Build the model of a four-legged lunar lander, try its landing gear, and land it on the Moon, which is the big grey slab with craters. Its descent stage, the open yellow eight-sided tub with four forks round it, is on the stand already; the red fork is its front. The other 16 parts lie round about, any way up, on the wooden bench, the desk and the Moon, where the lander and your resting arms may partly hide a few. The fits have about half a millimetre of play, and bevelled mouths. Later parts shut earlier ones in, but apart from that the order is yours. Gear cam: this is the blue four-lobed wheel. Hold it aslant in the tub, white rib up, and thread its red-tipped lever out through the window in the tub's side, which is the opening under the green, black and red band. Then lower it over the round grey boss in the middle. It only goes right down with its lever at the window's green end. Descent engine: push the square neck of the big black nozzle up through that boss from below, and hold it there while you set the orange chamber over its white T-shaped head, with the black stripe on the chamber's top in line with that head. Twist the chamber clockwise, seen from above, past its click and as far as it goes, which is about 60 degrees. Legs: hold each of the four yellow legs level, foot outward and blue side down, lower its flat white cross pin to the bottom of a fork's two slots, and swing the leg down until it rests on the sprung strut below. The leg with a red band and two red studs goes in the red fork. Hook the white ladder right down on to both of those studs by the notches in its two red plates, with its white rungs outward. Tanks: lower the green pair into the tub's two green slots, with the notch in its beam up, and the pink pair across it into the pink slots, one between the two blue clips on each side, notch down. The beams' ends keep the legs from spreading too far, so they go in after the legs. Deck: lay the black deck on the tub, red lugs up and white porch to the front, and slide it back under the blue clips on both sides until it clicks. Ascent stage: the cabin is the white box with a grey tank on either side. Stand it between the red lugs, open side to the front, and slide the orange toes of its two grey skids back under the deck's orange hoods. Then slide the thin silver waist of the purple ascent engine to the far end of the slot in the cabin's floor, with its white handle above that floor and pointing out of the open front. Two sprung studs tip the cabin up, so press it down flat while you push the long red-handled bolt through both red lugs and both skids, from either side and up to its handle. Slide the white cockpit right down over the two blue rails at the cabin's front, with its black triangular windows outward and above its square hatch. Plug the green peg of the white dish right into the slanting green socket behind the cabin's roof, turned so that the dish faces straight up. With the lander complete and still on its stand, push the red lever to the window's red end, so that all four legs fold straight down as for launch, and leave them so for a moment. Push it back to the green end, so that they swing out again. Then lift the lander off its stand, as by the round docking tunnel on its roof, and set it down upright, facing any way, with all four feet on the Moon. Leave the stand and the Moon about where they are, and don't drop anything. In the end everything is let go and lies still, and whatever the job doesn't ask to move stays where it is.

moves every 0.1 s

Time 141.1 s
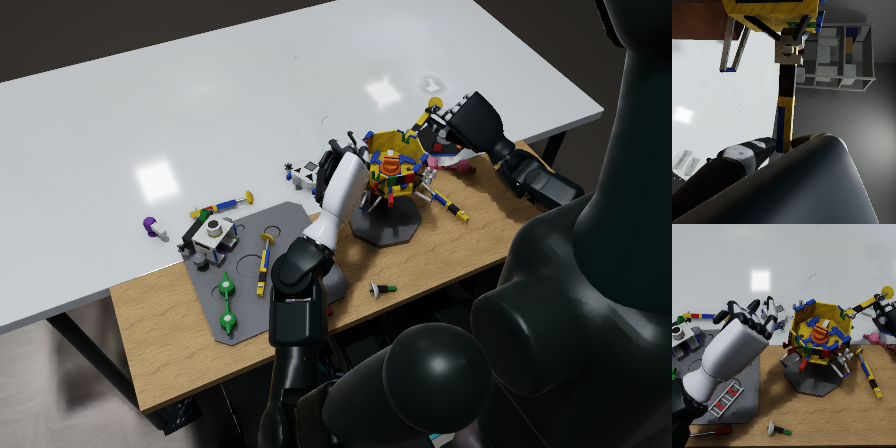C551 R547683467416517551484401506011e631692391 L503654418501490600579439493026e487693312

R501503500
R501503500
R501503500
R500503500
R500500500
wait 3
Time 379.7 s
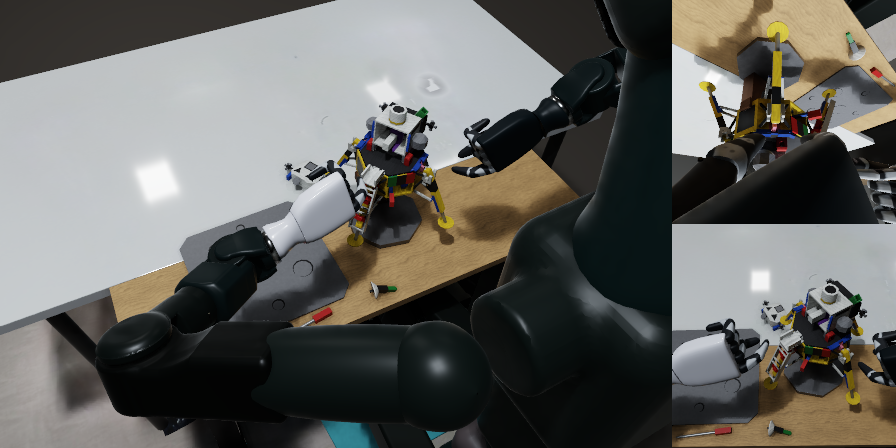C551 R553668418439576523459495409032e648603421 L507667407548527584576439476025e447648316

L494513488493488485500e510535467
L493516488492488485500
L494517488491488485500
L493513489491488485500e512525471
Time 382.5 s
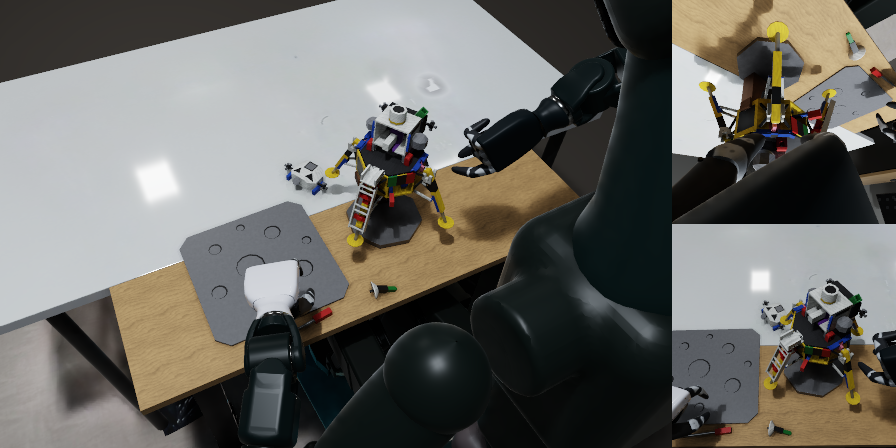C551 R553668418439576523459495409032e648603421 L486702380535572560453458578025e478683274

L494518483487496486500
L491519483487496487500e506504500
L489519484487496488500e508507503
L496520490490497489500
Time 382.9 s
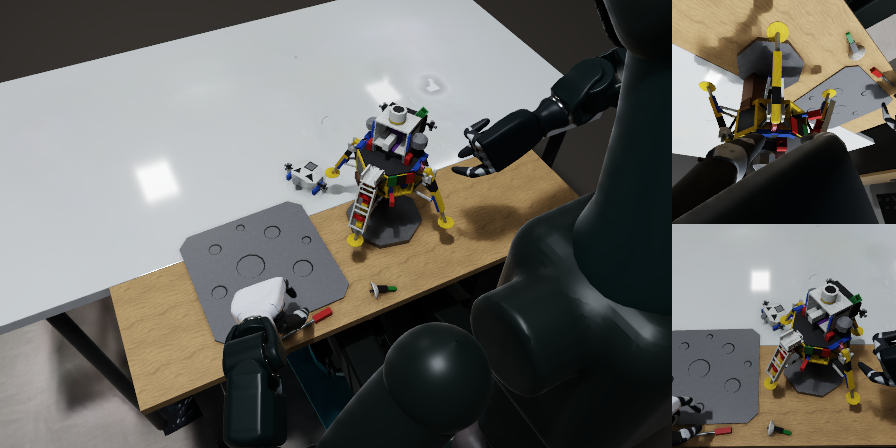C551 R553668418439576523459495409032e648603421 L484710373548574548442485580025e478684274

L501519494493498491500
L503517495495499493500
L503512496496500496500e510508504
L504510498498500498500e513510504
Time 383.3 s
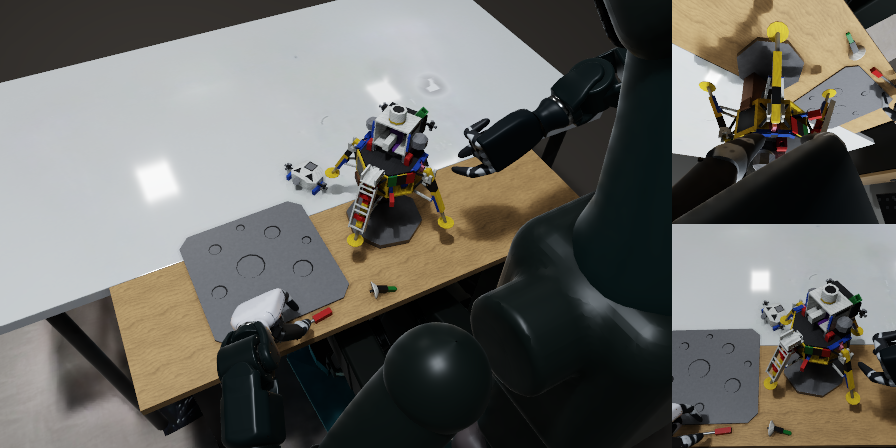C551 R553668418439576523459495409032e648603421 L485715372553573543441495580025e480686275

L504508502
L504509501
L503509500
L504508499
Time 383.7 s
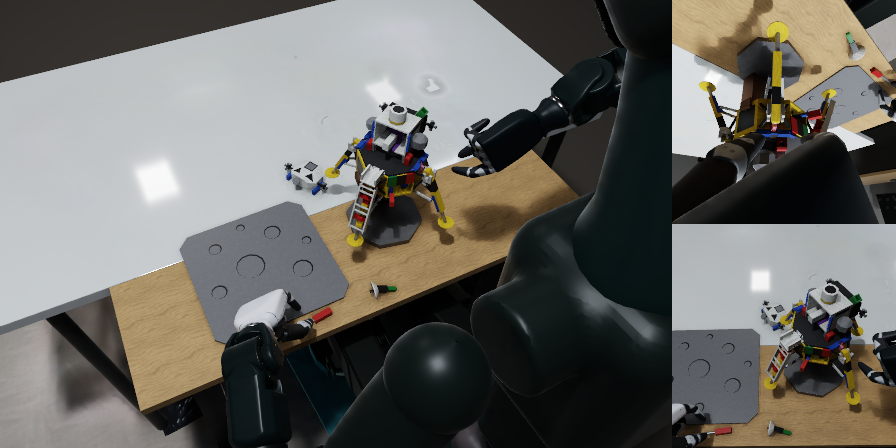C551 R553668418439576523459495409032e648603421 L485718373553572544440495580025e483688276

L504509499498501500500
L503507499e510507503
L501504499e510506503
hold
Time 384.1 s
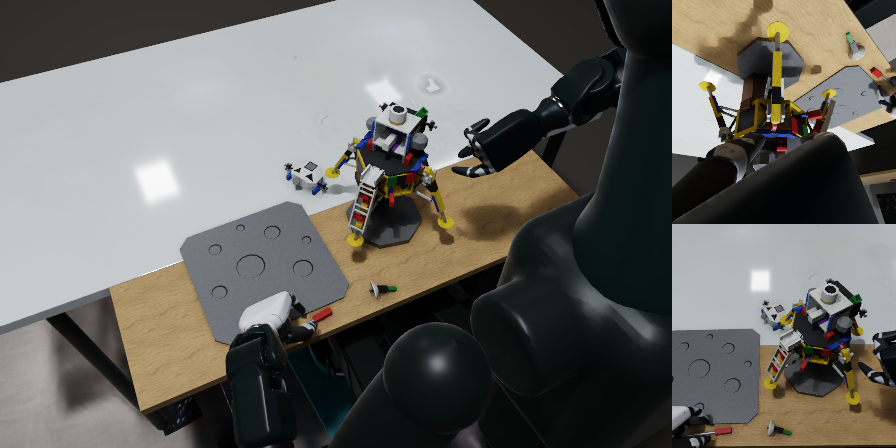C551 R553668418439576523459495409032e648603421 L487720373554572543441497581025e486689277

hold
L499502498
L499502498
hold
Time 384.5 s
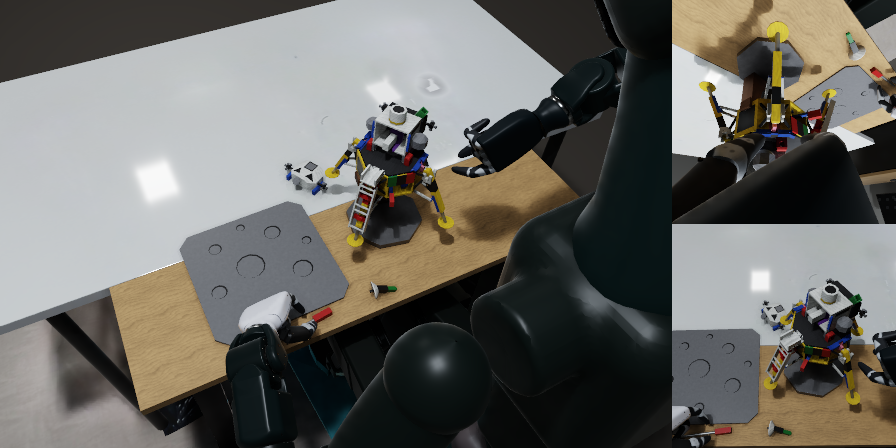C551 R553668418439576523459495409032e648603421 L487720373554573543441497581025e486690278

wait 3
L502502503
L505504505501500501500
L508506506
L509506507
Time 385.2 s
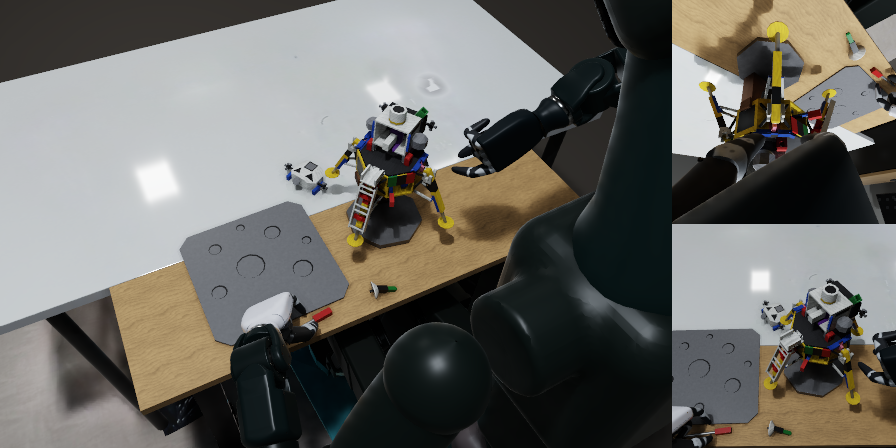C551 R553668418439576523459495409032e648603421 L488722374553574543441496580025e488691278

L507504505
L505503504
L505503505
L506505505
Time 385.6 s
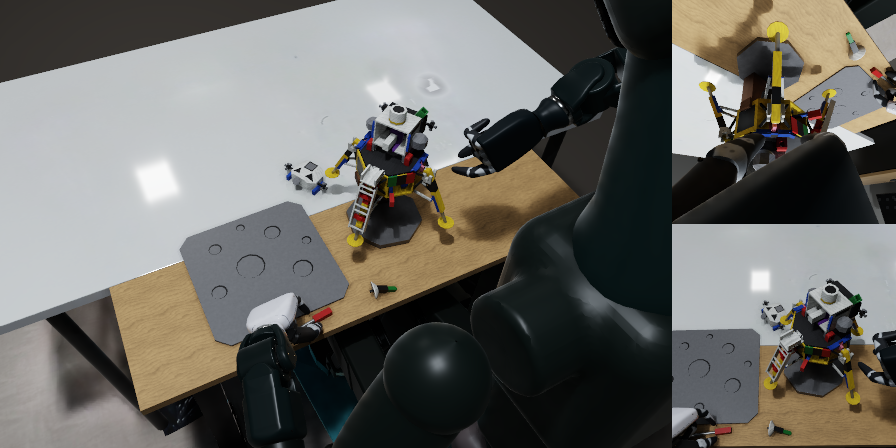C551 R553668418439576523459495409032e648603421 L489724375553574543441496580025e489692279

L506505505
L506504504
L504502504
L504502504
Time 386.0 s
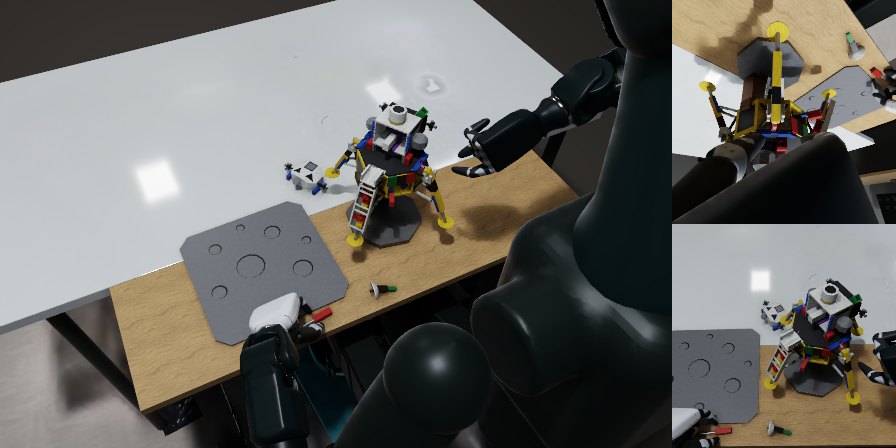C551 R553668418439576523459495409032e648603421 L490724375552574543441495580025e490692279

L504502503
L504502503
L504502503
L504502503
L504502503
L504502503
L504502503501501499472
L504502503501501499472
L503501502500500499492
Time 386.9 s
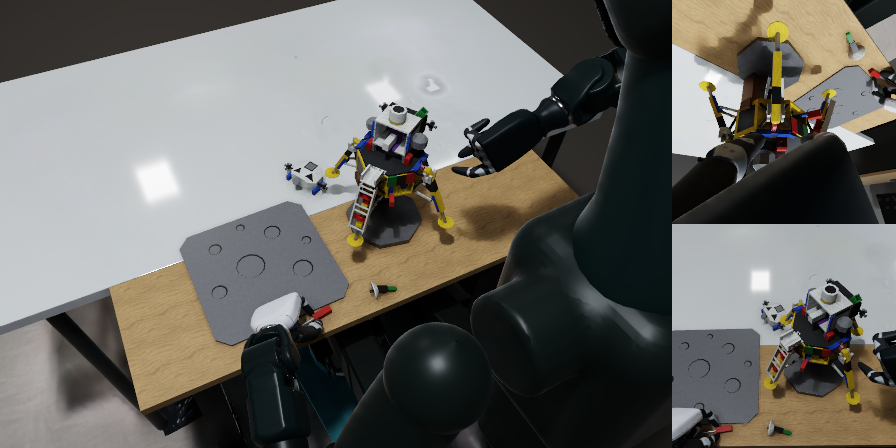C551 R553668418439576523459495409032e648603421 L491725376553573543441495581011e490692280

L501500501500500499494
L501500501500500499494
L500500500500500500494
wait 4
R494491496499498502492 L499488500
R488483492497496504492 L498475501500501499494
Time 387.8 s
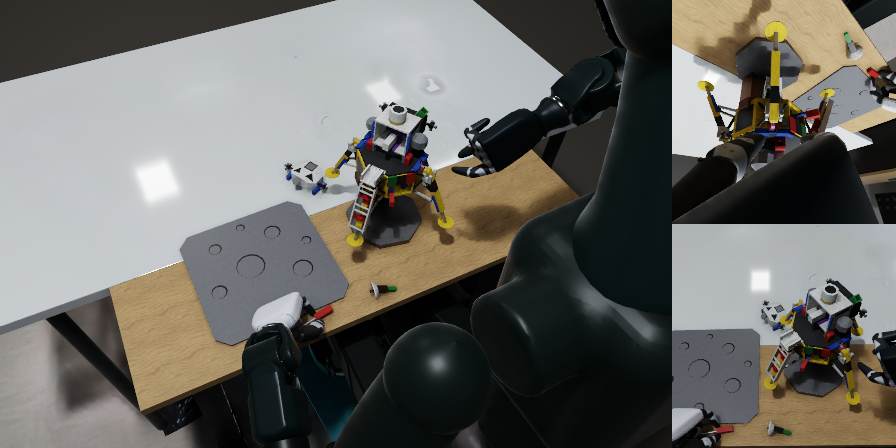C551 R552666417438575522460494408031e648603421 L492724375555573542441498581011e489692281

R482475488496493507500 L502465506502508497494
R479472485495490509500 L502462510504514497494
R478473481493489510500 L502463512504518498494
R477476480492490511500 L502465513503519498494
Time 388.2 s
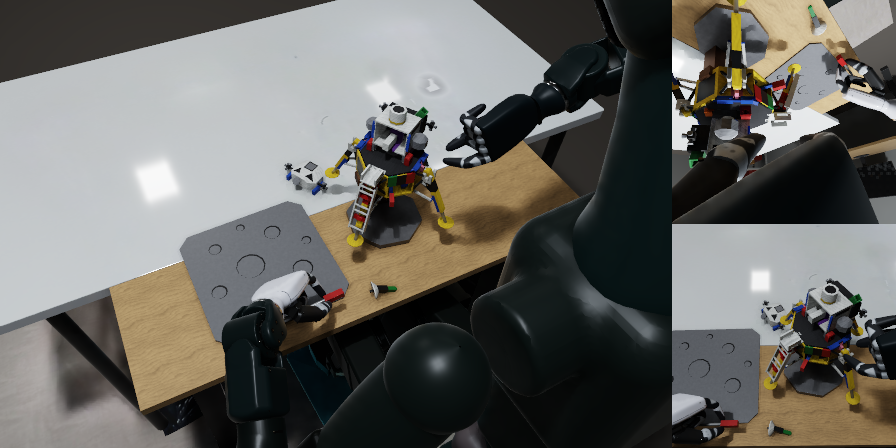C551 R545655411427568507474482405030e645603423 L496710378568567532459499591011e480688286

R476479479491491512500 L502466514501518498494
R477482479491491512500 L503465514501518498495
R477485478491492512500 L505463515500519499495
R477487478490493512500e485532510 L504462515499519501495
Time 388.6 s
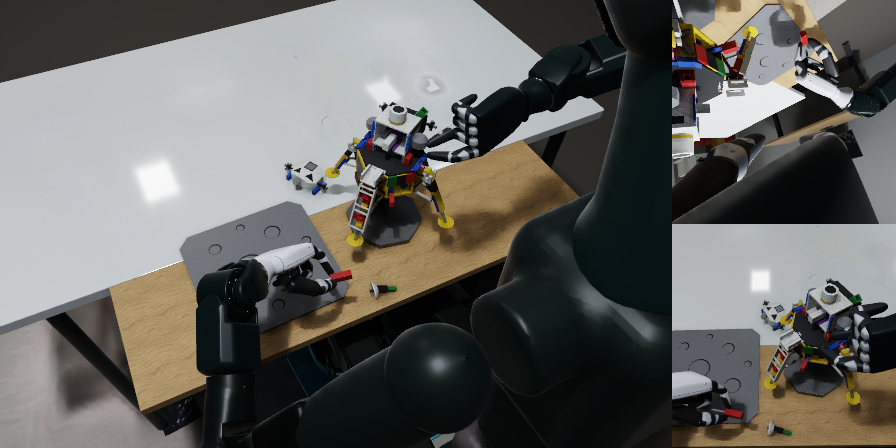C551 R537647404417555494487471405030e640606425 L499700381576563514480502598011e470683297

R478497481491495510500e485539510 L503460516498518502495e461461542
R479510486491497507500 L503458517498517502495e462455543
R486515490494498503500 L498470513498511503495
R486510492497499501500 L500470514497509504495
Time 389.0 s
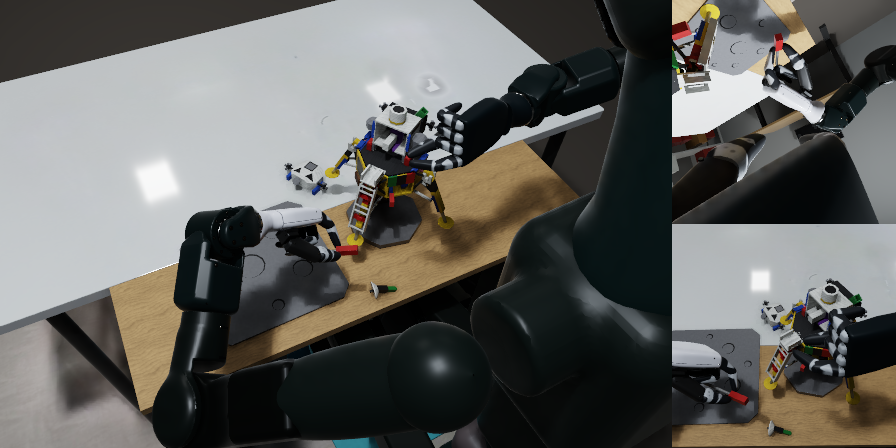C551 R529647398412545484496461408030e634618428 L501686386577564493503507600011e457668314

R485508495e489527503 L505467512494511504495e482461539
R488505497e494527501 L504470513497509503495e482461530
R496510497 L501468514498507505495
R500510499 L503465513495506505495
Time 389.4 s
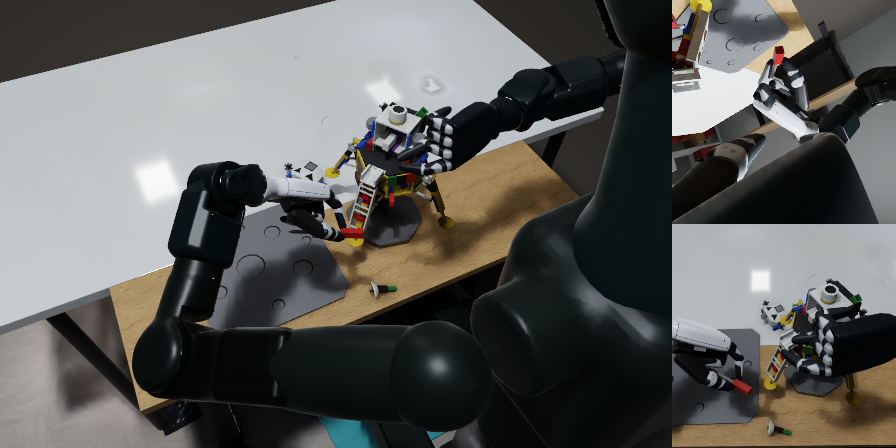C551 R525648398412544484497460408030e632625429 L503676389573565479514517598011e453656325

R500504500 L505470511496505504495
R500502501e502511499 L508468513497504504495e493459527
Re502513499 L509468512495503504495e493453527
R500504500 L505470513496502505495
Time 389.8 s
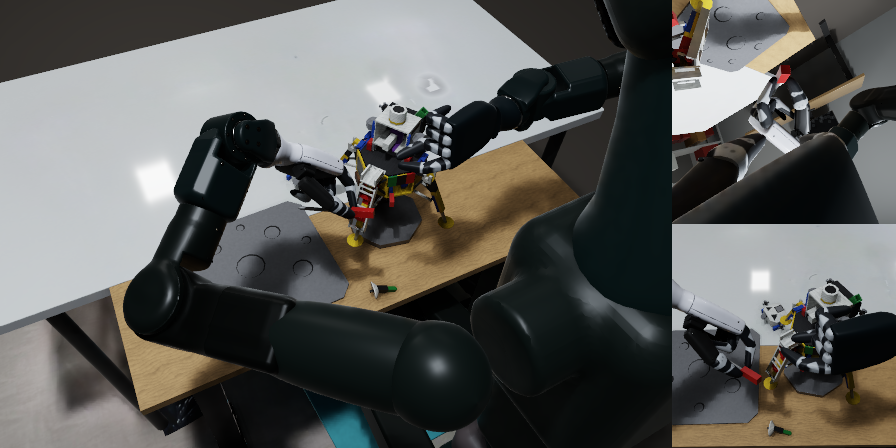C551 R525648398411544485496460408030e632627429 L507666392569566469518525595011e452644336

R500504499 L504471513498500505495
L505476509498500504495
R500498500 L506480507498500502495e498468511
L505482506498500501495e497467507
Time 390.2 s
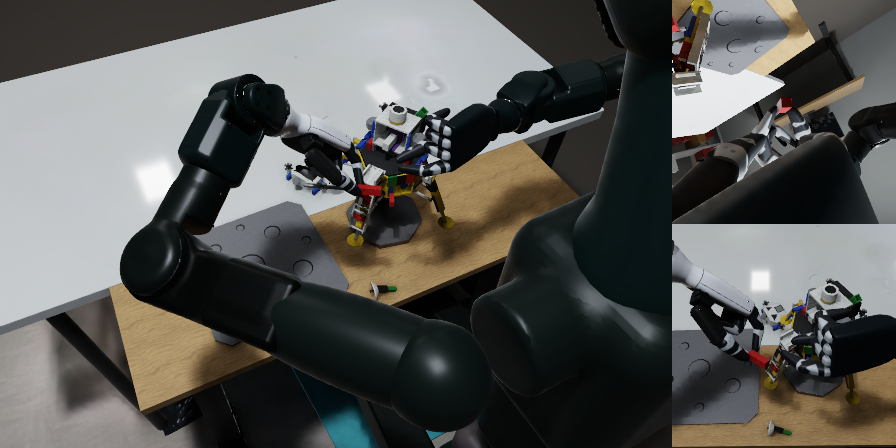C551 R525648398412544484496460408030e632628429 L510658395567566466518530594011e452634342

Re502508499 L500488505499499503495
Re502509499 L500489506500498503495
L502490505
L502491504500498501495e498477500
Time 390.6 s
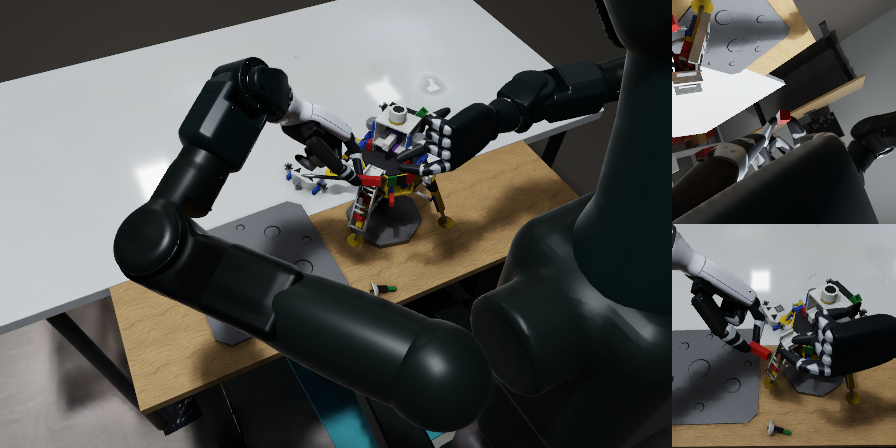C551 R525648398412544485496460408030e633630428 L510655397566567467515532594011e452627344

L501491504e497474499
L498491504500498503495
L499490504
L501492502
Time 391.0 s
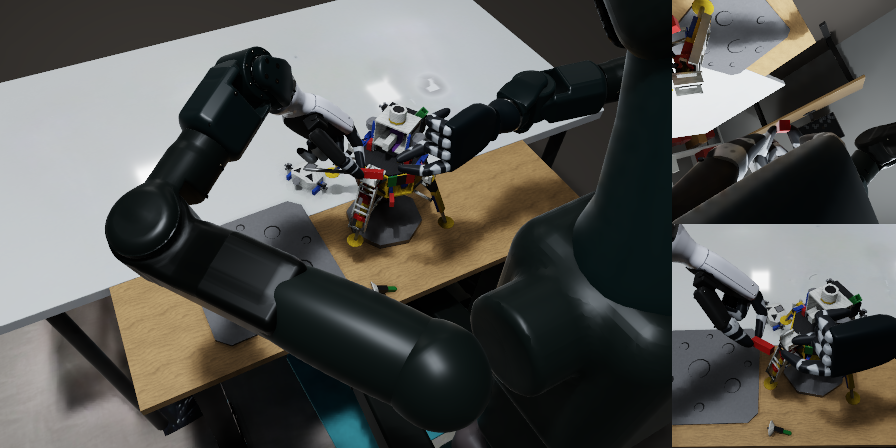C551 R525649398412544485496460408030e633630428 L510652398565569468513532594011e451621344

L501497501e499490499
Le499491499
L499498500
L499497501
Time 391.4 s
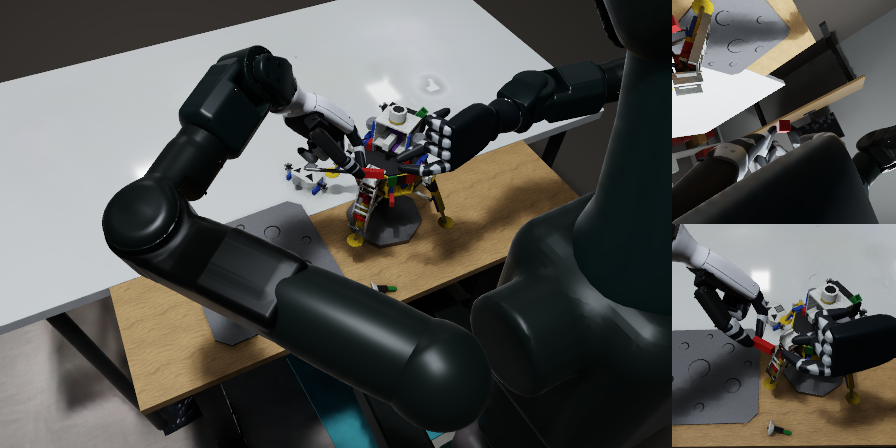C551 R525648398412544485496460408030e633630428 L510652398565568467512533594011e451619344

L500498500
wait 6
R494502500
R489504499
R486506498500499499500
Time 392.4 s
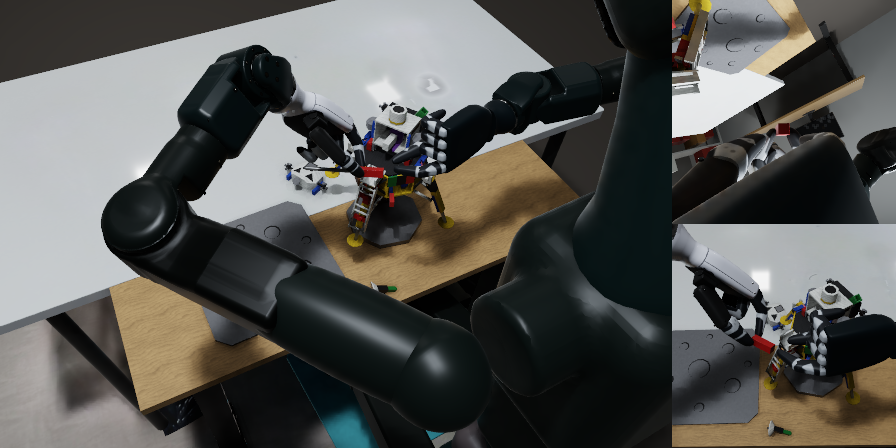C551 R523649398412544484497460408030e631631429 L510652398565568468512532594011e451619343

R486506498
R490504499
R492503498
R493504499
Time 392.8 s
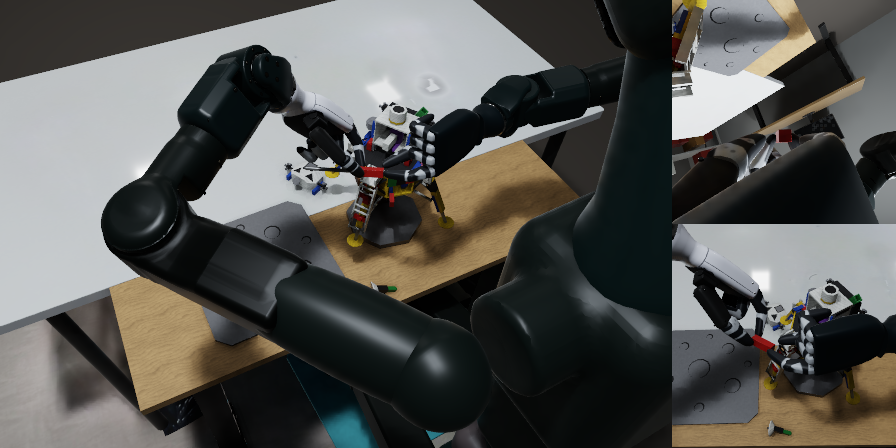C551 R519651397412545483497460408030e627633429 L510652398565568468512532594011e451619343

R493504499
R493503499
R493503499
R493503500
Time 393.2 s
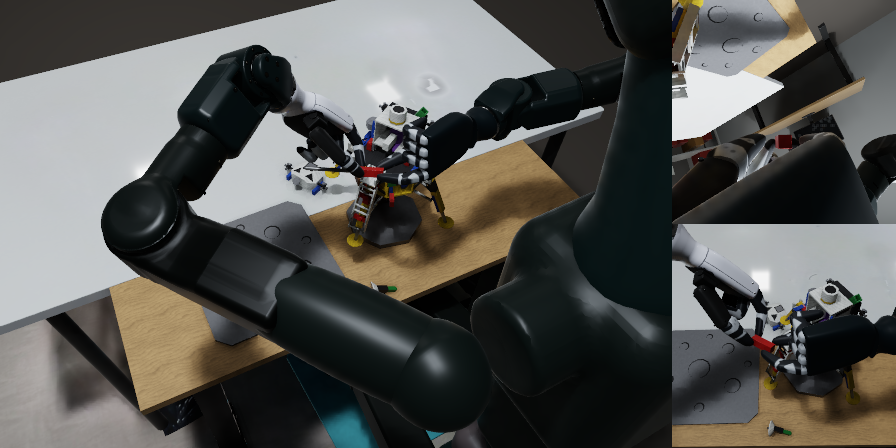C551 R517652397412545483497460408030e625634429 L510652398565568468512532594011e451619343

R496502500
R498501500
hold
hold
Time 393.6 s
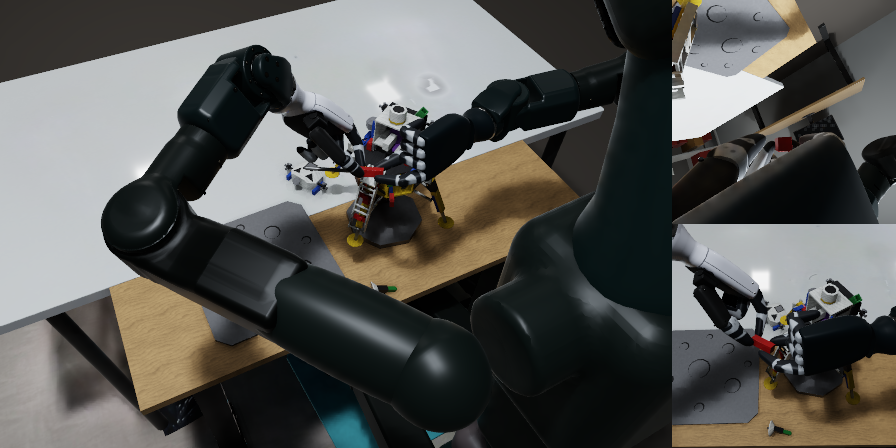C551 R516653397412545483497460408030e624634429 L510652398565568468512532594011e451619343

R499500501500500500474
R499500501500500500474
R499500501500500500495
R500500501500501500495
R500500501500501500495
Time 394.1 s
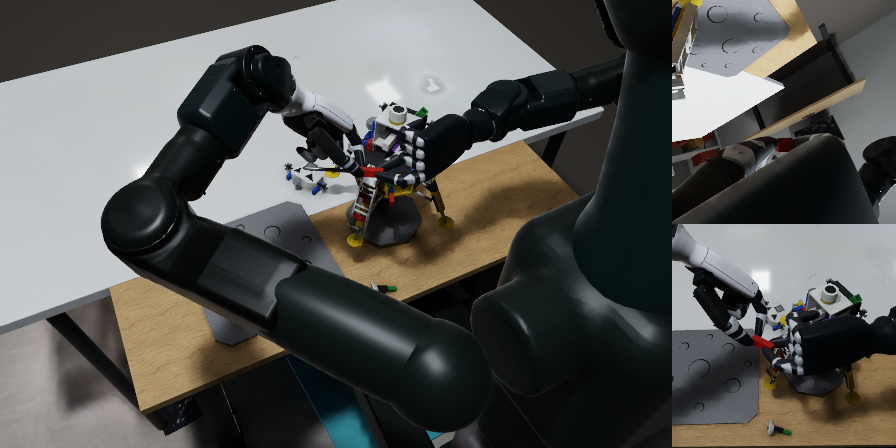C551 R516653397412545483497460408011e623634429 L510652398565568468512533594011e451619343

hold
hold
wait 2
L500500501499500500527
L500500501499499500527
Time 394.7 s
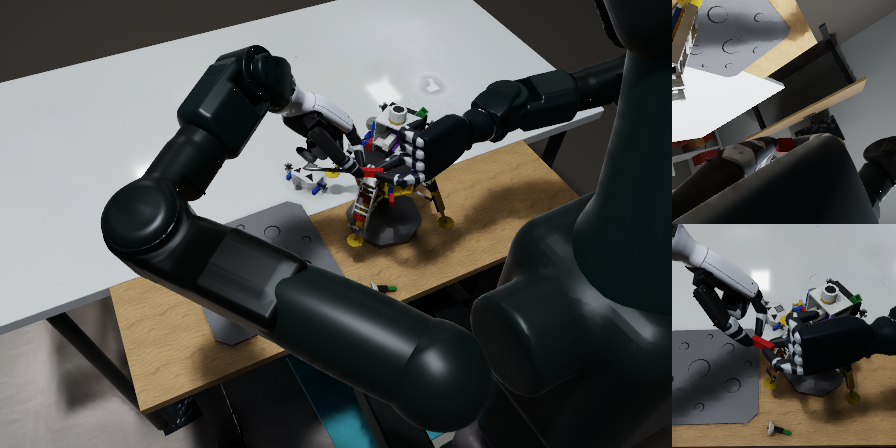C551 R516653397412545484497460408011e623634429 L510652398565568468512533594018e451619343

L500499500500500500516
L500500499500500500505
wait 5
L498497501
L496494502
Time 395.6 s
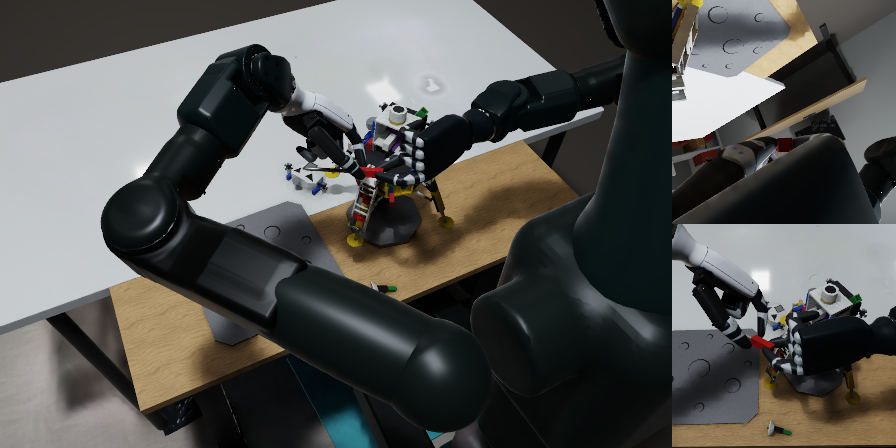C551 R516653397412545484497460408011e623634429 L510652398566568468512533594025e451618343

L493491504
L490489507e501479500
L486485510e502474501
L481483512
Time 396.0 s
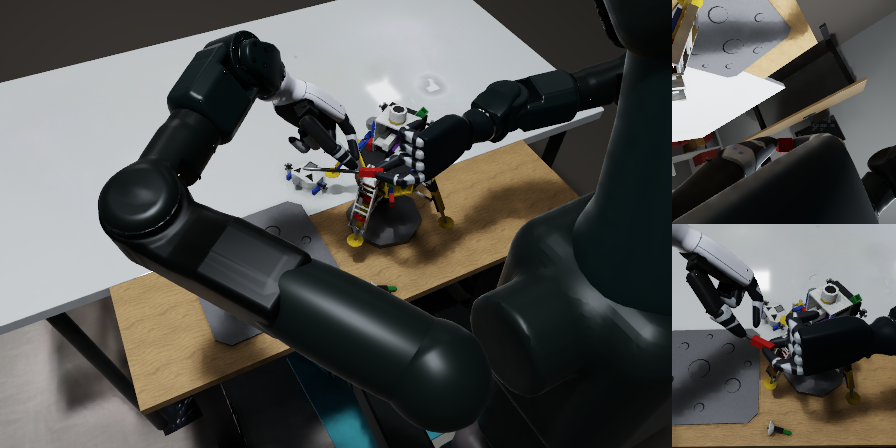C551 R516653397412545484497460408011e623634429 L506647401566567467513533593025e452613344

L487487509
L496494504
hold
hold
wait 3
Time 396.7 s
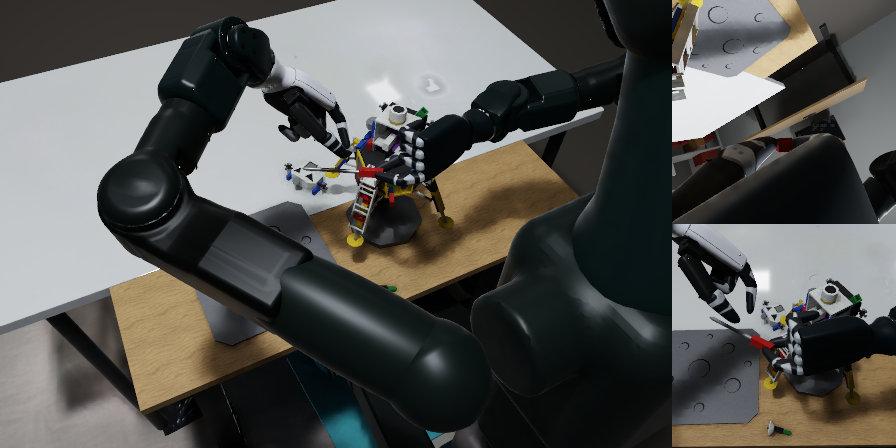C551 R516653397412545484497460408011e624634429 L504645402566568468511532594025e452611345

R511501499500501500495 L504501510502500499519
R521502498501503501495 L507502520505499499519
R532505501503506501495 L510502530507497498511
R537507505503509501495 L512503535508496498505e510499515
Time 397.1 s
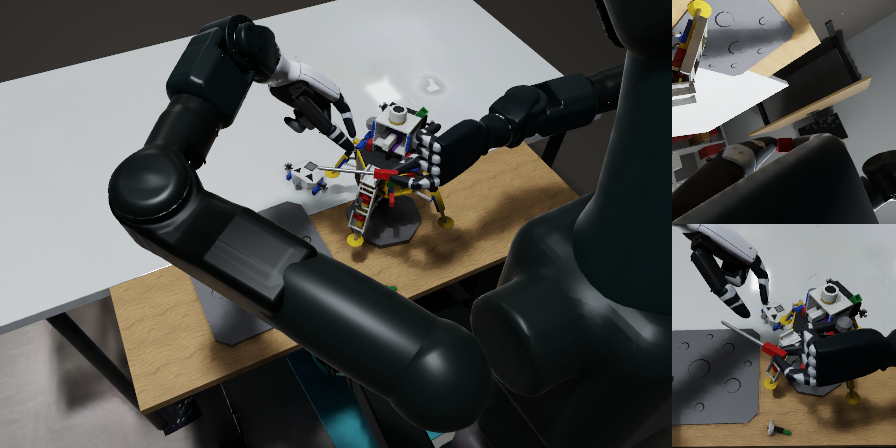C551 R523653396411544489493463407011e631634428 L506645410568569474510526596040e454611348

R529507505502507500495 L509502526506497498500e508496511
R530511507502507499495 L509503525505497499500
R532514510504509499495 L510502532507496498500
R535516509504509499495 L510503534508496498500
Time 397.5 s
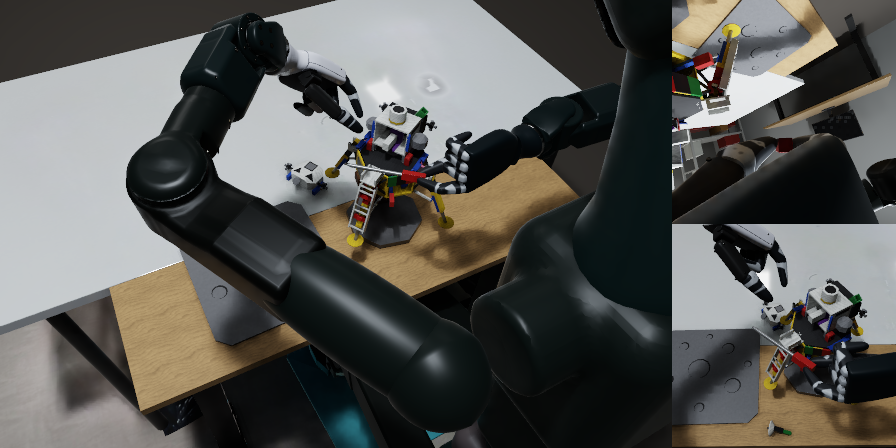C551 R534657398410544500484468406011e644634425 L510646421571569484506517598041e458612353

R536516510505509498495 L512504532507496497500
R537517510505510497495 L512504531506496497500
R535516509505509497495e538503480 L511505529505496497500
R536517508506509497495e537502479 L512506525505496497500
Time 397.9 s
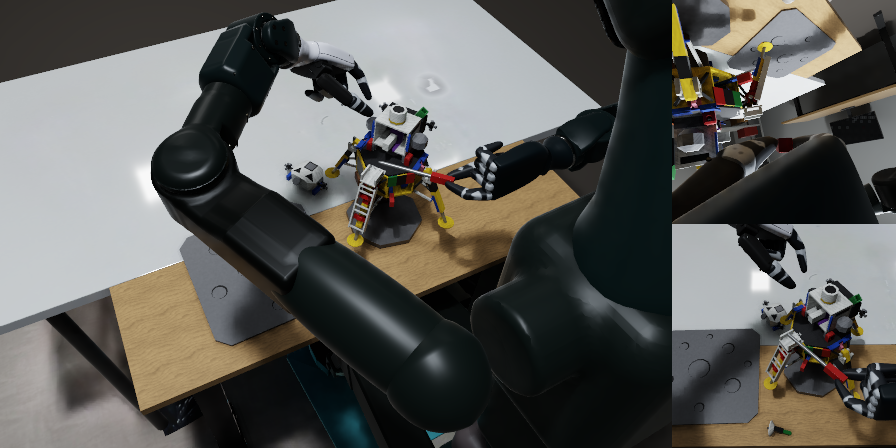C551 R546662401411544514474477406011e656634419 L514647432574567493501509600041e462614358

R538521507506510495495 L512507522504496498500
R536521505505509494495 L511508518503497498500
R533520508507508495495 L512511510
R529520510507507495495 L512513503
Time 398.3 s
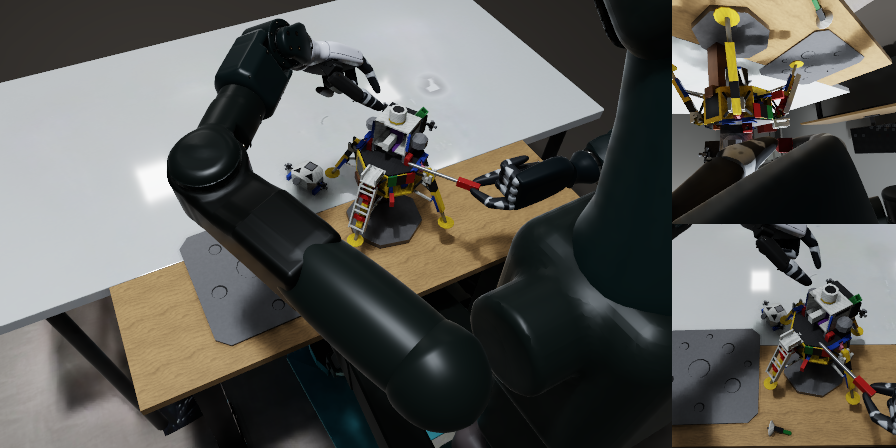C551 R557667403415546526465487407011e666633413 L518649438575566498498505600041e465617361

R524518509505507495495 L510512500
R515515510504505496495 L506508500
R507513510503503496495 L501504501
R503511510503503497495 L499503502
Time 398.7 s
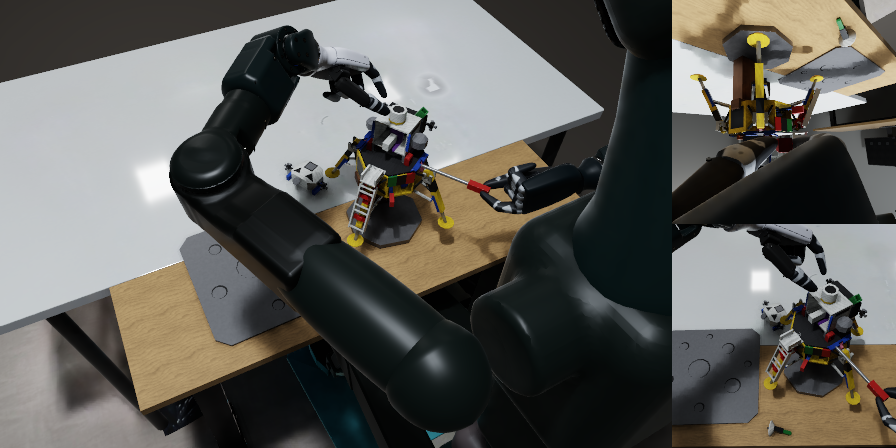C551 R563673406419548534458495409011e670632409 L521651437576565498499505600041e465618361

R502509509503502498495 L499502502
R501506505 L499502501
R498503503 L499502501
R495500502 L499502501
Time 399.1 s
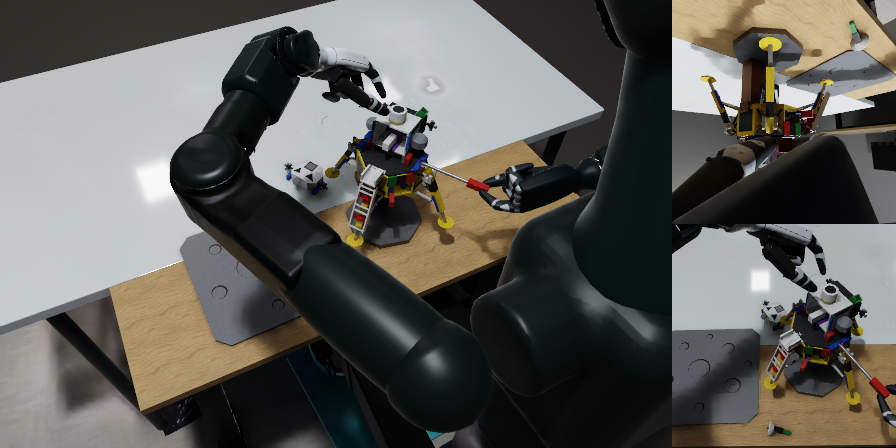C551 R563675409421549537456498410011e670633410 L520651438576566498498505600041e465619361

R493499503
R492499504
R493498504
R495498502
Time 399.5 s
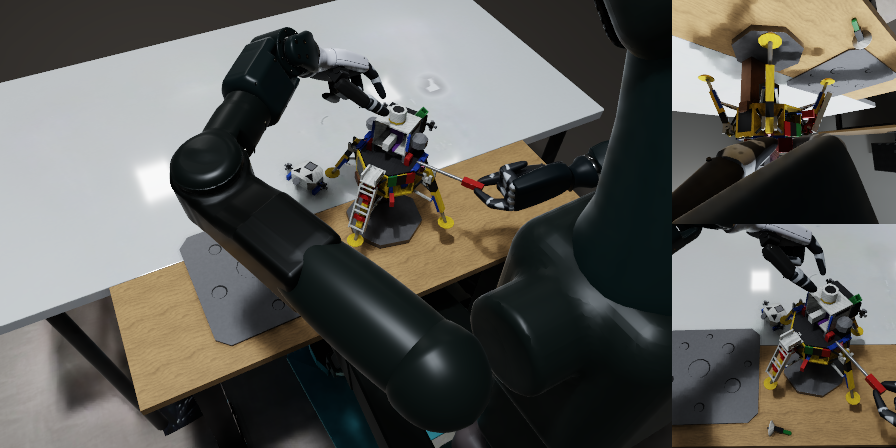C551 R561675410421549537456498410011e668633411 L520652438576566498498505600041e465619361

R498499501
hold
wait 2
R499500499500499501495 L504503500
R500501498500498501495 L507506500
